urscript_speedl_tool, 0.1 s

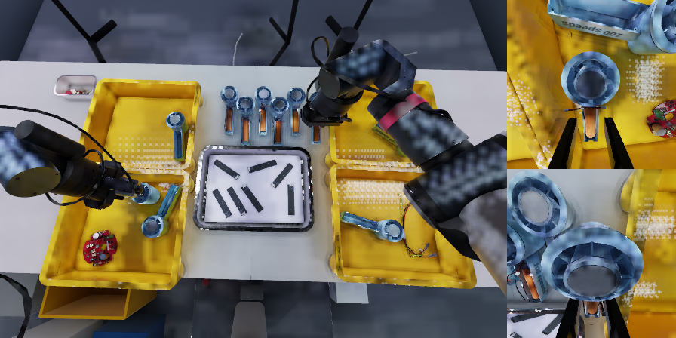R 195 559 314, 0 100 9, 100 0 -1, 26. L -376 566 107, 9 100 -2, -17 0 -99, 33. Camera 622, 0 96 28, 100 0 0

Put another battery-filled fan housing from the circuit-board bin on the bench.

speedl(in_tool([-0.007, 0.005, 0.063, 0.00, 0.00, 0.00]), a=5) # right
rq_move(255) # right
speedl(in_tool([-0.002, 0.007, 0.057, 0.00, 0.00, 0.00]), a=5) # left
rq_move(75) # left
